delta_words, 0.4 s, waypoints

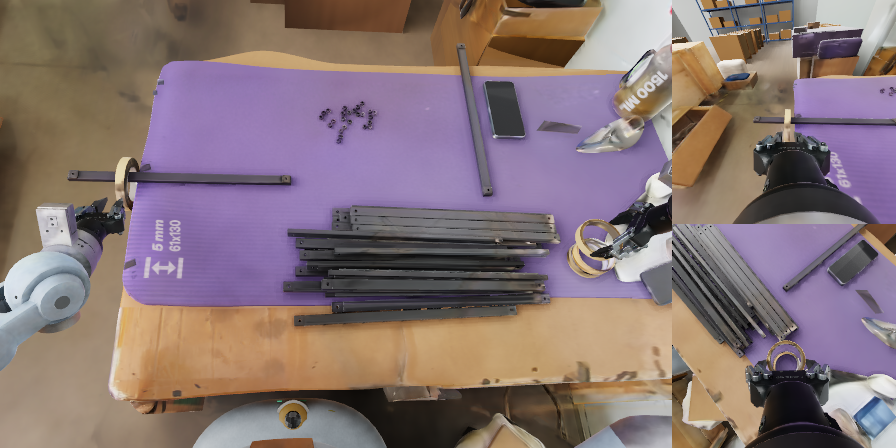R 616 762 315, -12 99 10, 61 0 79, 87. L -372 783 371, -10 64 76, 99 8 7, 27. Camera 863, 8 91 40, 100 -9 0

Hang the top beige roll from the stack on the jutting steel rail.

R left 156 up 16 away 5 tipaway 13 ccw 10 tipleft 7 close 3 L right 71 up 30 near 16 tipnear 1 cw 10 tipright 9 open 19
